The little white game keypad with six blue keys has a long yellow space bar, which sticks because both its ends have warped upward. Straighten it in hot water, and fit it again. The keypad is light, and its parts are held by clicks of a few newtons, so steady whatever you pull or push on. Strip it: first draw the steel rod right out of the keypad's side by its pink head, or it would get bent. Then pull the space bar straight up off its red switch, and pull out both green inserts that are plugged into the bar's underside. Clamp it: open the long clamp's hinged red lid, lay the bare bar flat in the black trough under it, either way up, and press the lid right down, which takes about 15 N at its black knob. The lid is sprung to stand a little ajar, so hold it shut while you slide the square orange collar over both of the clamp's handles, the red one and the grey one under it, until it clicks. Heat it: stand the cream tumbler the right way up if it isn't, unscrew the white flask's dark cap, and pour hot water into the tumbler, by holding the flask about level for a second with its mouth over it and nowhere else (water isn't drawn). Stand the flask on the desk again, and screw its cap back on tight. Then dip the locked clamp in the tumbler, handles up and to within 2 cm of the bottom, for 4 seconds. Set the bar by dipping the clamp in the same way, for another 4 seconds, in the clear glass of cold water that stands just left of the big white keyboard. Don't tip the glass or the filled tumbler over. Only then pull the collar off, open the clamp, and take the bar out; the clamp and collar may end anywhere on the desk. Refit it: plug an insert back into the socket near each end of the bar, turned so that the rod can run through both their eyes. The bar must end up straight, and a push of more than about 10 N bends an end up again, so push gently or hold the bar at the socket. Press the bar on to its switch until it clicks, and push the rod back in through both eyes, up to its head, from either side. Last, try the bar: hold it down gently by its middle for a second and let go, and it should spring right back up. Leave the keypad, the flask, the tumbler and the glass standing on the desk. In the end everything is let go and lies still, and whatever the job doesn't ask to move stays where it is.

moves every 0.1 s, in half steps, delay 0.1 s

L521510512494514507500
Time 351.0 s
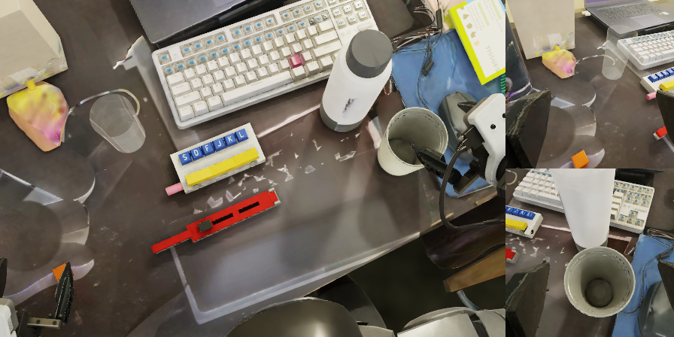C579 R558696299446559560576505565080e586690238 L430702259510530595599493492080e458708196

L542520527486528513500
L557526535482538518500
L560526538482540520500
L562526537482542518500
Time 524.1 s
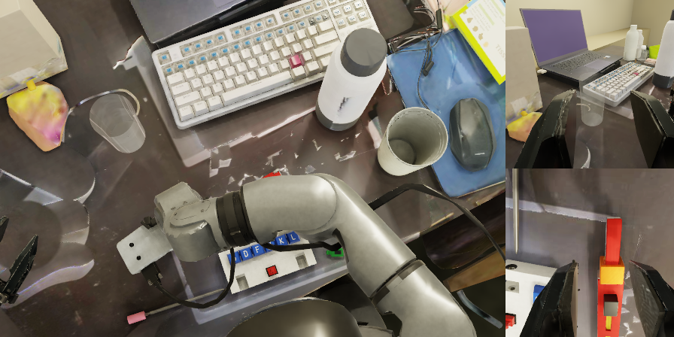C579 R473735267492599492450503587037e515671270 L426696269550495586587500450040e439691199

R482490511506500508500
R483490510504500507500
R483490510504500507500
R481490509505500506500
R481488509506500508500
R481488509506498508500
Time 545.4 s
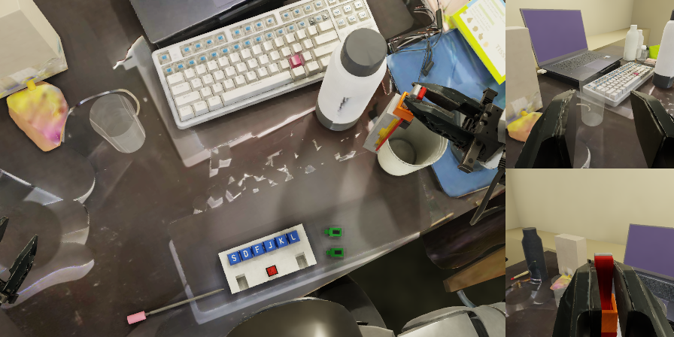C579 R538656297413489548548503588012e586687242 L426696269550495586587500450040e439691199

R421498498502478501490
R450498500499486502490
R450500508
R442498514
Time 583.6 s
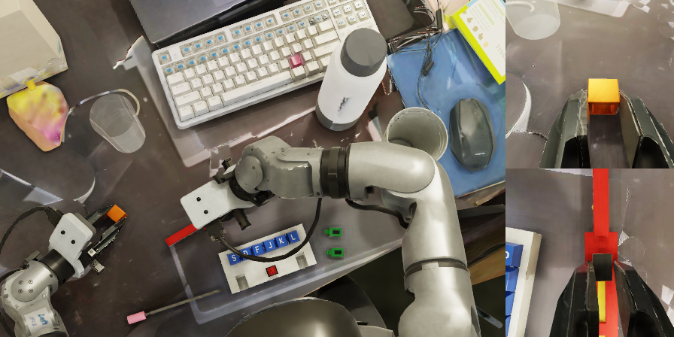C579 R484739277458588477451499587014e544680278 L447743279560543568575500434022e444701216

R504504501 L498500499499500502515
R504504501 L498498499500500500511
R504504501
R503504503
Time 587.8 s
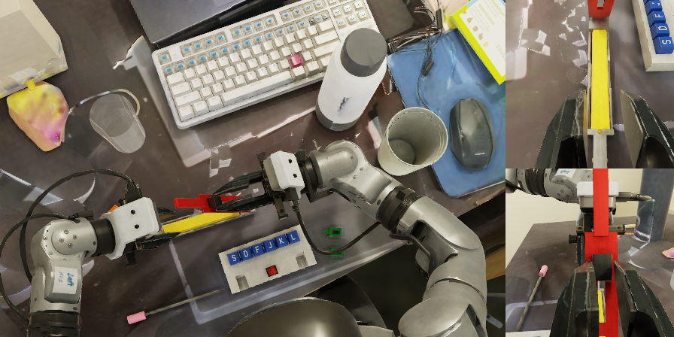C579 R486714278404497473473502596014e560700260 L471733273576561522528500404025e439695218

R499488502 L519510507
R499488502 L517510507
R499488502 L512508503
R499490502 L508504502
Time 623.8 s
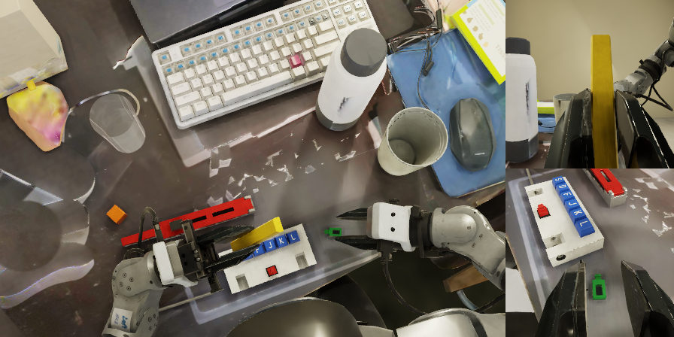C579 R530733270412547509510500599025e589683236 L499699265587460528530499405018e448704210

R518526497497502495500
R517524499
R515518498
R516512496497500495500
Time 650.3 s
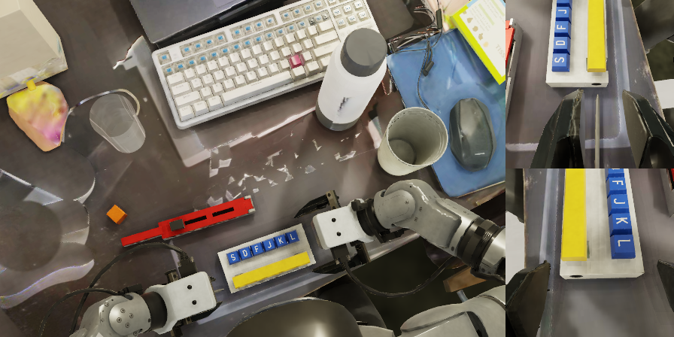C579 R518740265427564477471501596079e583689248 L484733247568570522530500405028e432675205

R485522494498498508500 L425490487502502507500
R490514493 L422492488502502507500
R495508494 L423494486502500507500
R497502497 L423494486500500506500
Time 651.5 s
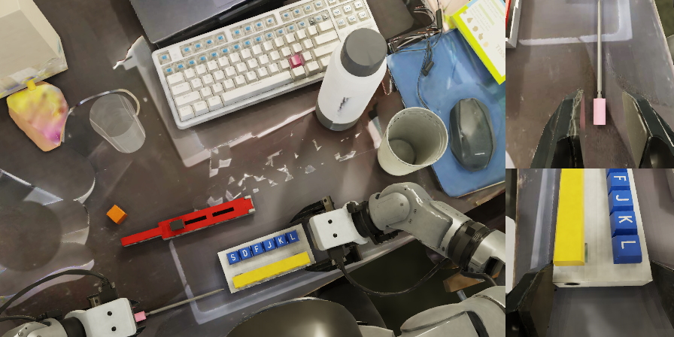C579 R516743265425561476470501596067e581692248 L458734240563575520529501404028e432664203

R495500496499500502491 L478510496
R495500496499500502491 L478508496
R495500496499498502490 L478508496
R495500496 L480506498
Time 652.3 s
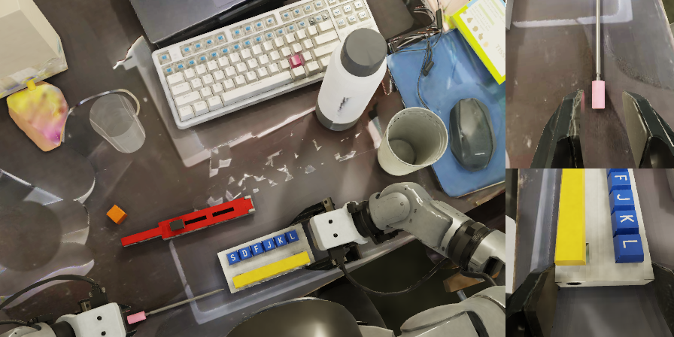C579 R516743265425561476470501595064e580692248 L454737238563575520529501404028e432667202

R495500496 L491498502
R495500496 L491500502
R497500497 L491498502
L491498502
L491498502
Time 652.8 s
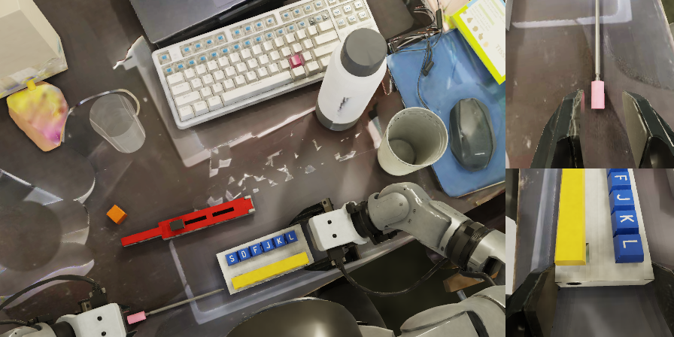C579 R516743264424561476470501595064e580692248 L454737238563575520529501404028e432667202

L491498504
L491498504
L493498502
L493498502
L495498503
L493498502
L493498502
L493498502
L493498502
L495498503
L495498503
L493498502
L491500502
L493498502
L495498503
L495498503
L493498502
L493498502
L493498502
L493500502
L493498502
L495498503
L498510506499500502500
L500520506499502504500
L500526506
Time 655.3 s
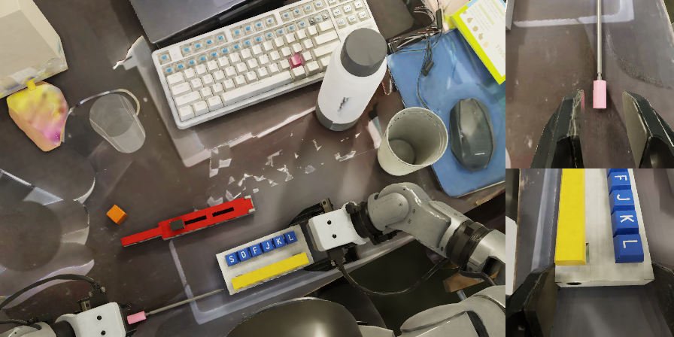C579 R516743264424561475469501595064e580692248 L454738239563575520529501404028e432668202

L498522501
L495518503
L495516503
L495514503
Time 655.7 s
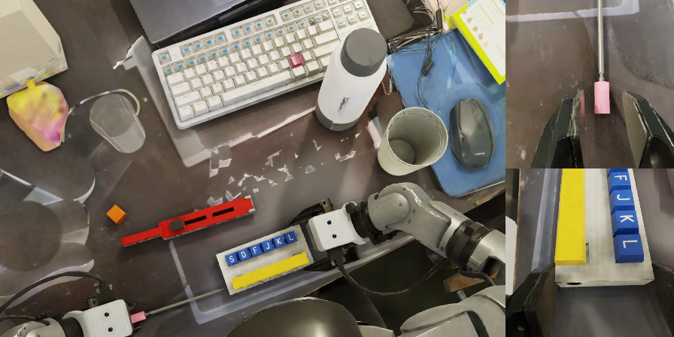C579 R516743264424561475469501595064e580692248 L455742239562576519528501404028e432672202

L494516500
L494516500
L494512500
L494506500
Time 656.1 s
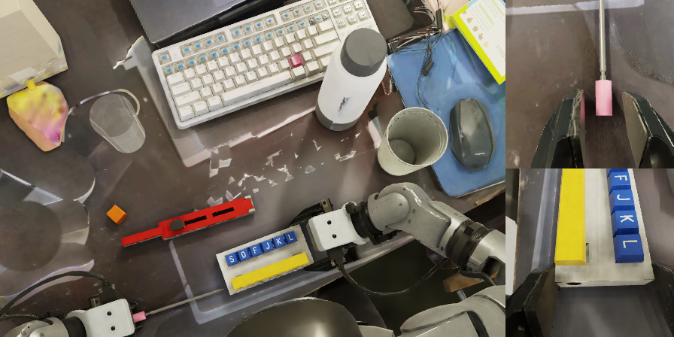C579 R516743264424561475469501595064e580692248 L455744239562576519528501404028e432674202

L493502502
L495500503501502502472
L497498503501500502472
L498498501502500501486
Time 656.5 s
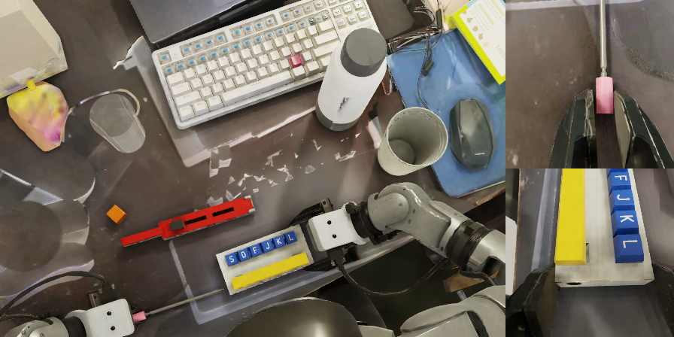C579 R516743264424561475469501595064e580692248 L455745239562576519528501404013e433675202

L498498501500500500490
L494498500499500502490
L495498503500500500490
L495498503
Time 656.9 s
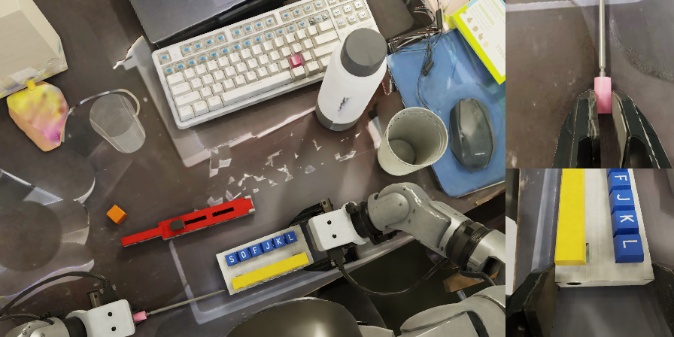C579 R516743264424561475469501595064e580692248 L455745239562576518527501404012e433675202

L495498503
L495498503
L497498503
L497498503
L497498503
L497498503
L497498503
L497498503
L497498503
L497498503
hold
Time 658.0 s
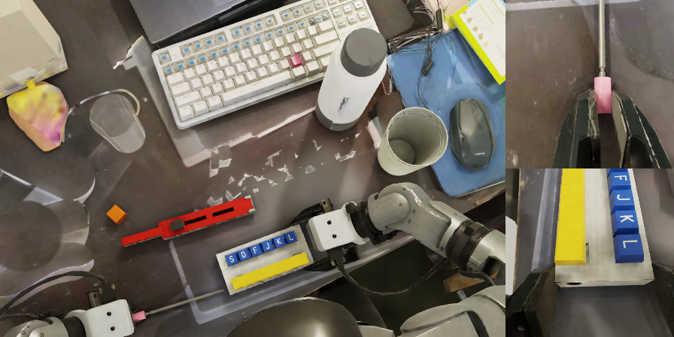C579 R516743264424561475469501595064e580692248 L455745239562576518527501404012e433675202

hold
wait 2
L499496498502496501490
L500492494502492499490
L503488490501490496490
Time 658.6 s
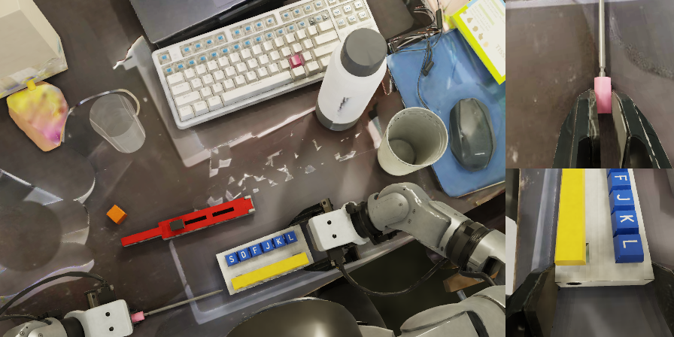C579 R516743264424561475469501595064e580692248 L454745239561577518528500404012e433675202

L506486493504490493490
L503490497504494495490
L502496499
hold
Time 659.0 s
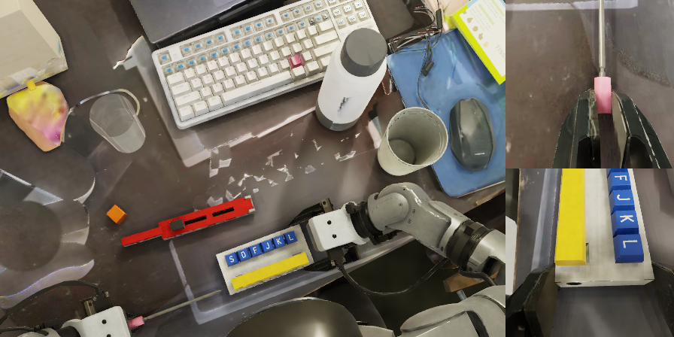C579 R516743264424561475469501595064e580692248 L454743237563575522533501405012e432672201

hold
hold
hold
L506502500
L510502501
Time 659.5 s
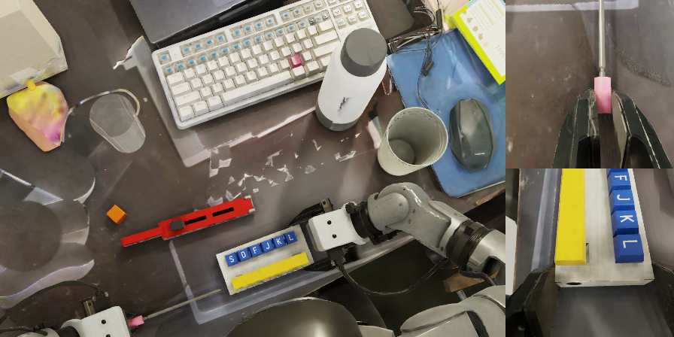C579 R516743264424561475469500595064e580692248 L454743237563575523533501406012e432672201

L513502499
L509502498
L509502498
L509502498
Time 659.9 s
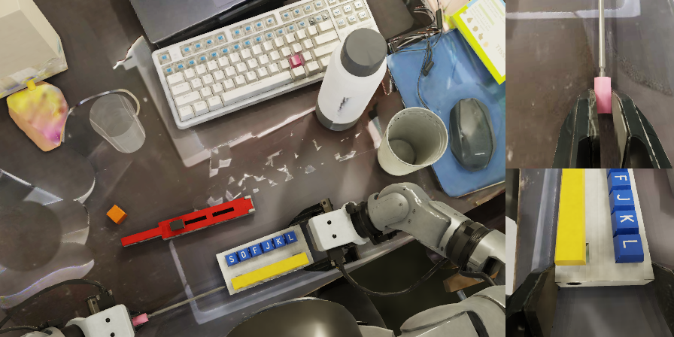C579 R516743264424561475469500595064e580692248 L456743238563574524534502406012e432672201

L509502498
L507502498
L510502501
L513502504
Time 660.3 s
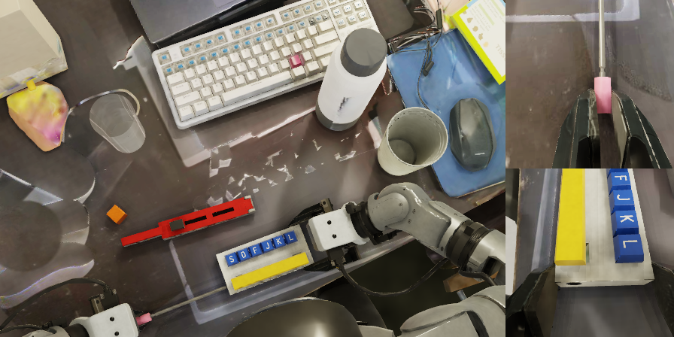C579 R516743264424561475469500595064e580692248 L457743238563574523534501406012e432672201

L515502504
L517500505
L517500507
L515500506
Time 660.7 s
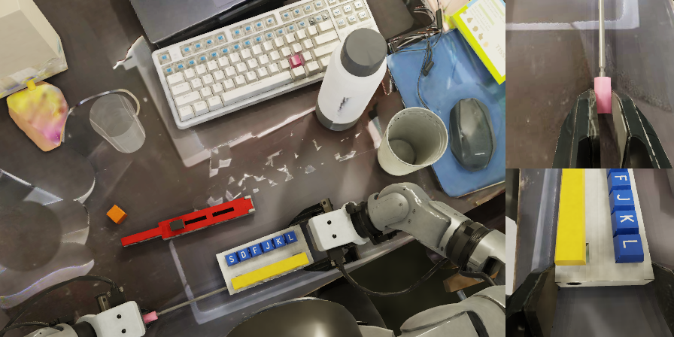C579 R516743264424561475469500595064e580692248 L460743239563575523533501406012e432672201

L517500507
L519500506
L517500505
L517500507
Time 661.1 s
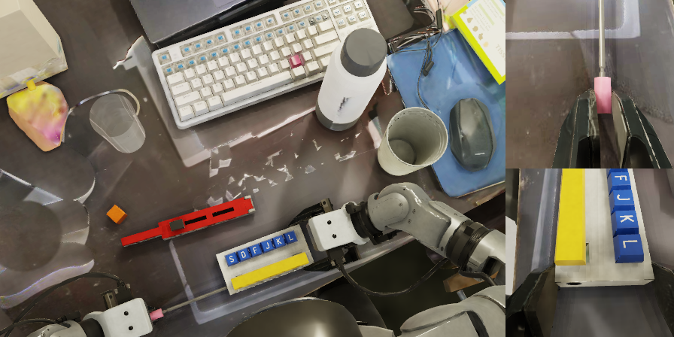C579 R516743264424561475469500595064e580692248 L462743240562575523533501406012e432672202

L519500507
L519500506
L519500506
L521500508
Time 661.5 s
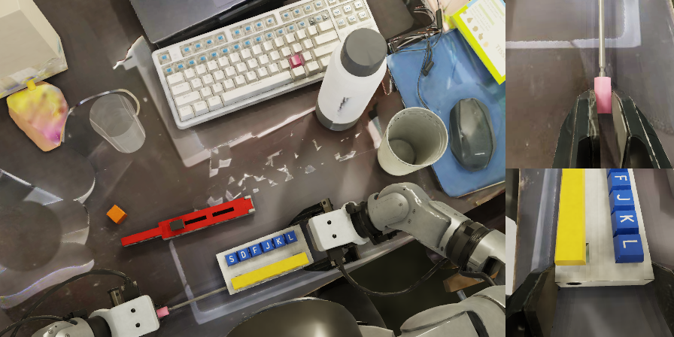C579 R516743264424561475470500595064e580692248 L464743241562575522533501406012e432672202

L519500507
L521500506
L521500506
L521500508
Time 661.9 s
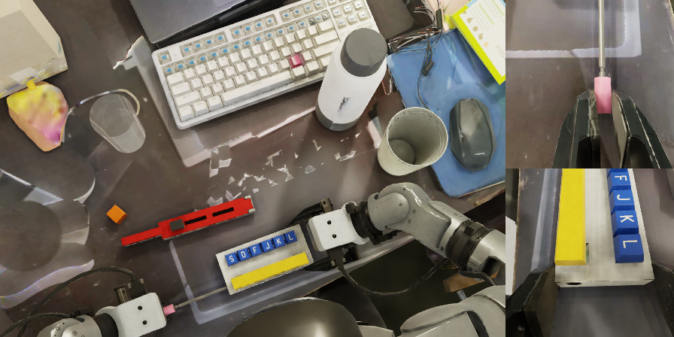C579 R516743264424561476470500595064e580692248 L466743241562575522533500406012e432672202

L521500508
L521500506
L519500506
L521500506
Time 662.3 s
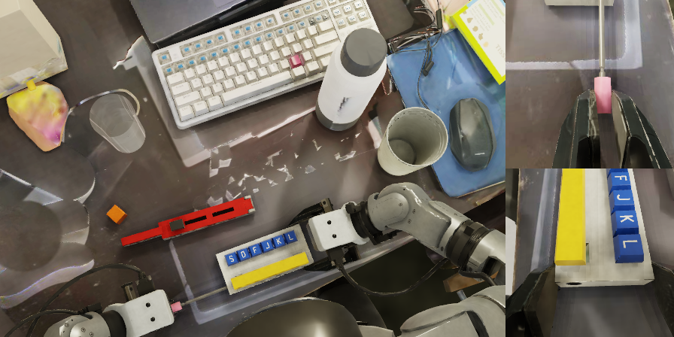C579 R516743264424561476470500595064e580692248 L469743242562575522533500406012e432673202

L521500508
L521498508
L521498506
L521498506
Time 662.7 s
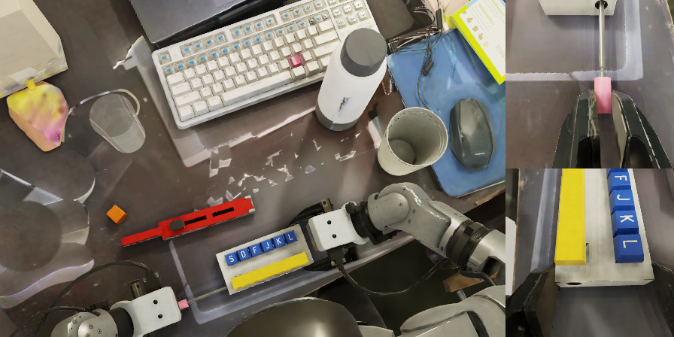C579 R516743264424561476470500595064e580692248 L471743243562575522533500406012e432674202

L521498508
L521498508
L523498509
L521498508
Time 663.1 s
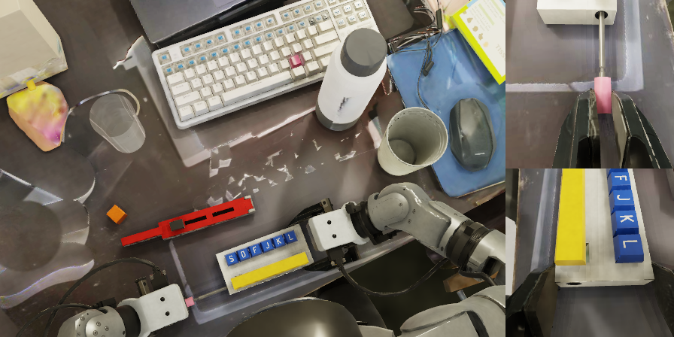C579 R516743264424561476470500595064e580692248 L474743244562575522533500406012e433675203

L521498508
L521498508
L521498508
L521498508
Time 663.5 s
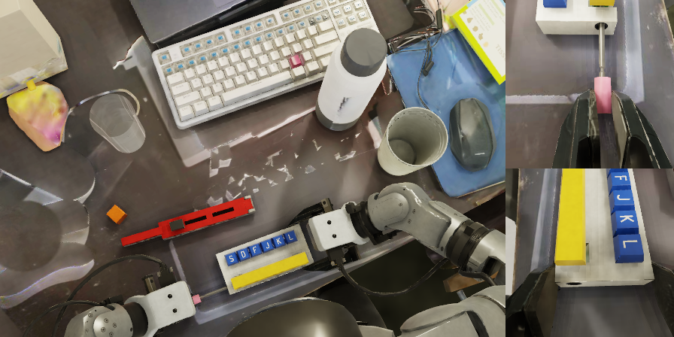C579 R516743264424561476470500595064e580692248 L476743245562575522533500406012e433677203

L523498509
L523498509
L523498509
L523498509
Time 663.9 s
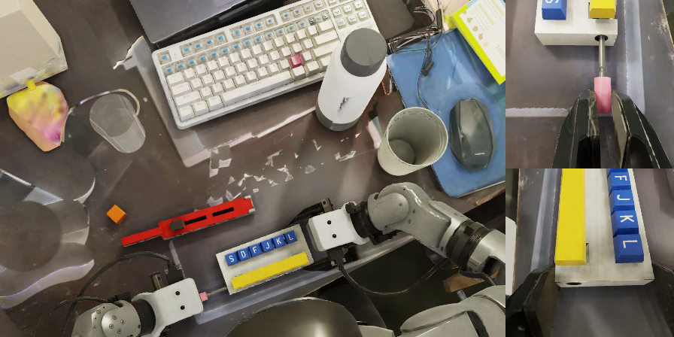C579 R516743264424561476470500595064e580692248 L478743246562575522533500406012e433678204

L521498506
L521496508
L523496509
L523496509
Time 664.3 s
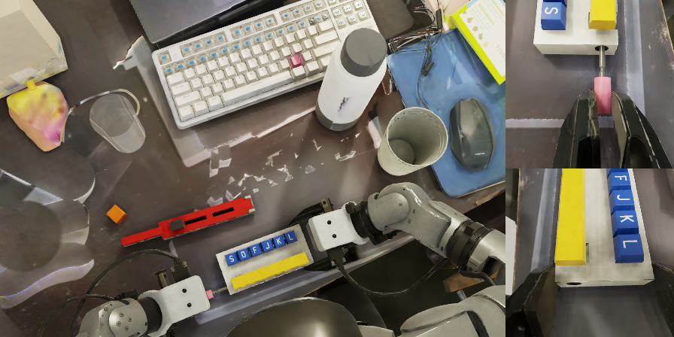C579 R516743264424561476470500595064e580692248 L481743247562575522534500406012e433680204

L523496509
L523496509
L524496509
L523496509
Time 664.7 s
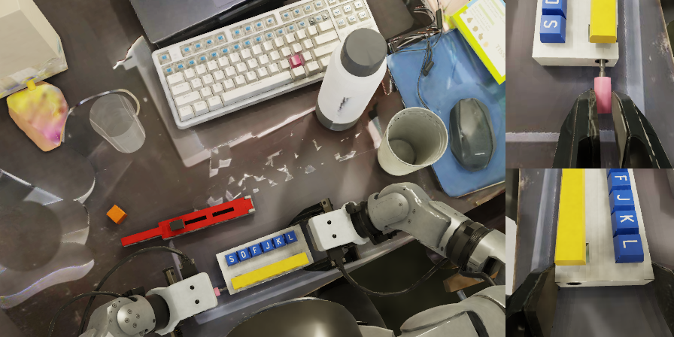C579 R516743264424561475469500595064e580692248 L483743247562575522534499406012e434682205

L524496509
L523496509
L517496507
L512494503
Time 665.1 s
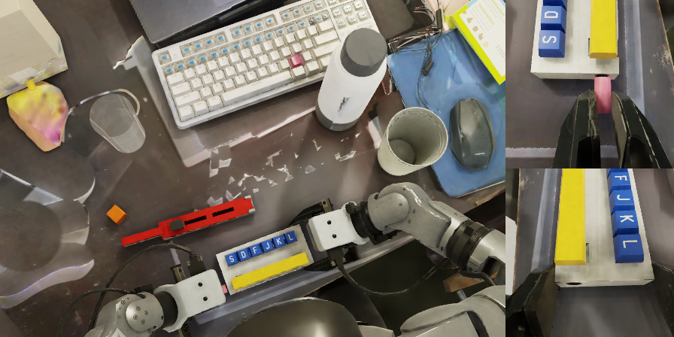C579 R516743264424561475469500595064e580692248 L486743248562575522534499406012e434684206

L508494502
L507494504
L507496504e504510495
L507496504e504510495
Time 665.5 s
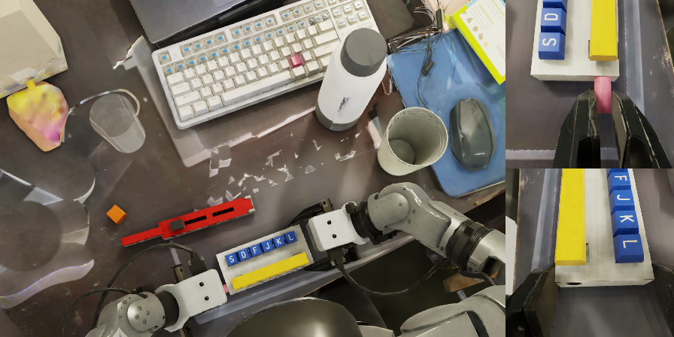C579 R516743264424561475469500595064e580692248 L486743248562575522534499406012e434684206

L507494504
L507494504
L507494504
L507494504
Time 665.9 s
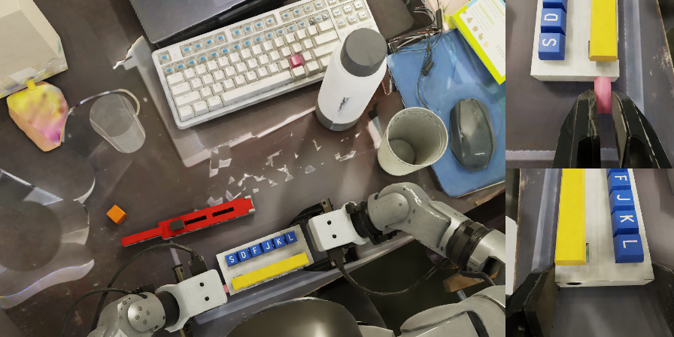C579 R516743264424561475469501595064e580692248 L486743248562575522534500406012e434685206

L507494504
L507494504
L507496504
L505496504
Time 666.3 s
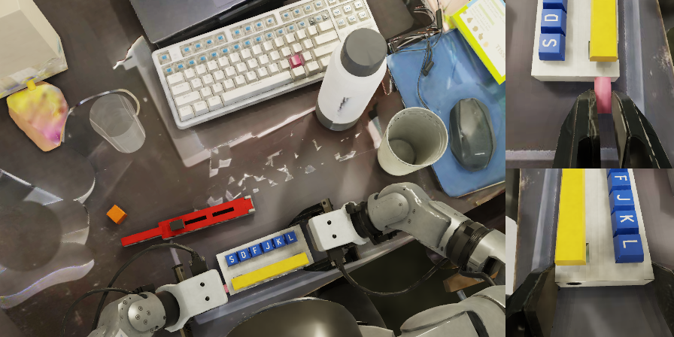C579 R516743264424561475469501595064e580692248 L486743248562576522533500406012e434685205

L505496504
L499496502
L494496500
L495496503502500499514
L498498501500500500512
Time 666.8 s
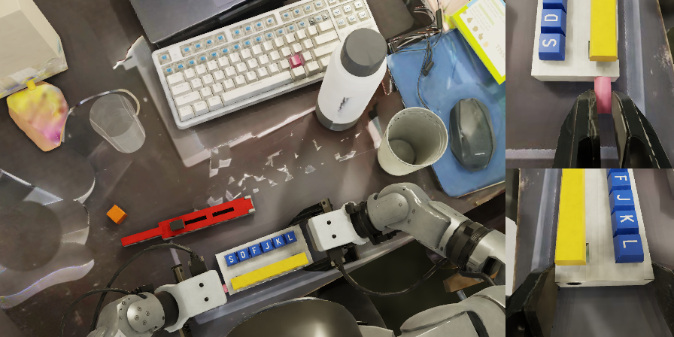C579 R515743264424560475469500595064e580692248 L486743248562575522533501406012e434685205

L498500501500500500509
hold
hold
hold
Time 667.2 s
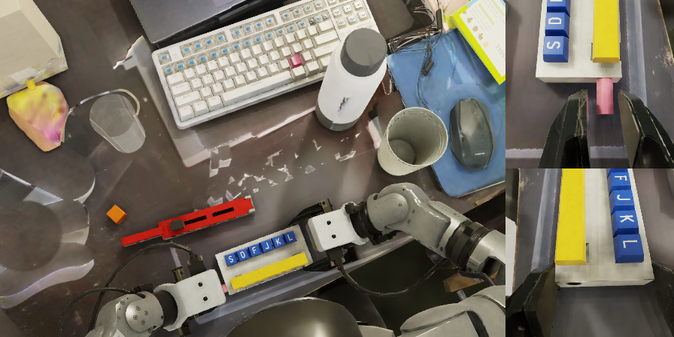C579 R515743264424560475470500595064e580692248 L486742249562575523533502406022e434684205

L501464498
L502428499
L533432509497502503484
L561460520497500503484
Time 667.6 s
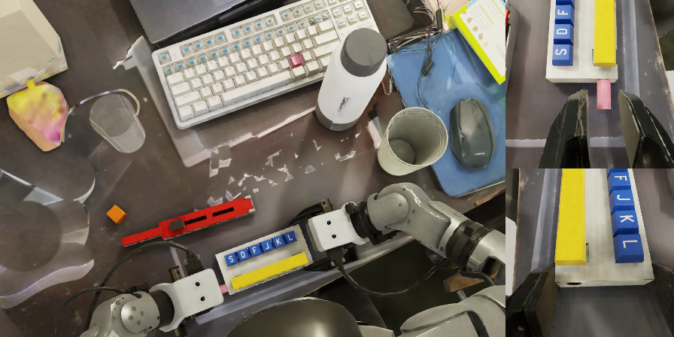C579 R515743264424560475469500595064e580692248 L485736249561576523533502406018e433681206

L561488513494500505493
L544506498489500509500
L536508498491500510500
L535506500494500507500
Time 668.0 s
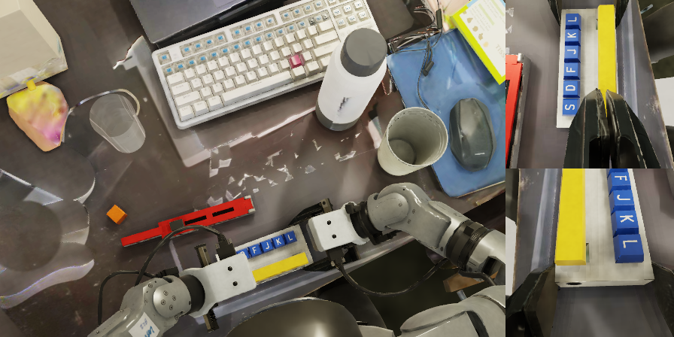C579 R515743264424560475469500595064e580692248 L496731254561576523532503405003e436689215

L526510497492500506500
L521508500494500505500
L516506501496500505500
L511506499496500505500
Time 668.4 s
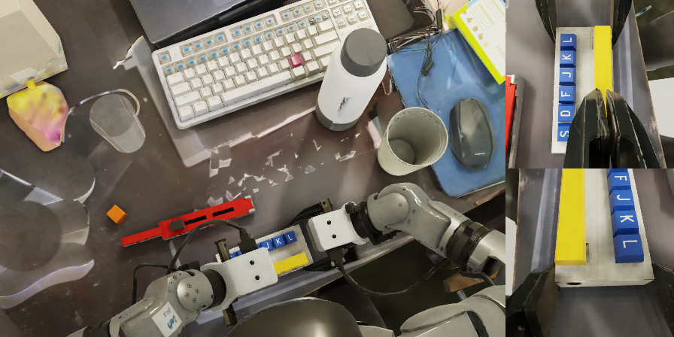C579 R515743264424560475469500595064e580692248 L502731255560577522532502405003e440695222

L509510498
L509512498
L508516500
L508514502e502496515
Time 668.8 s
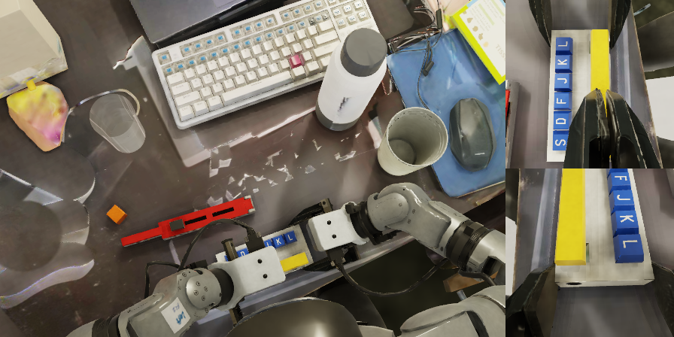C579 R515743264424560475469500595064e580692248 L504732255559578520532500405003e442696224

L503508503e500494515
L505504497
L504504495
hold
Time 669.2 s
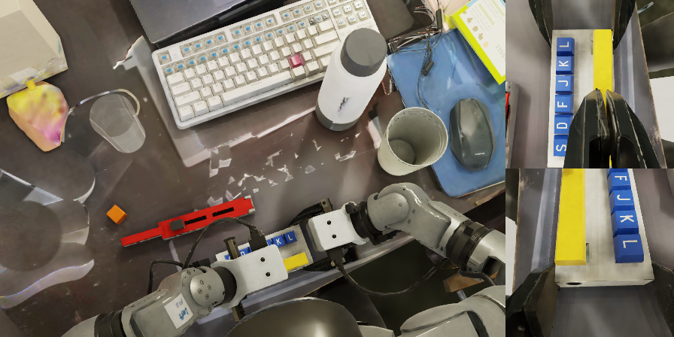C579 R515743264424560475469500595064e580692248 L504733255558579521532502405003e442696225

hold
hold
hold
hold
hold
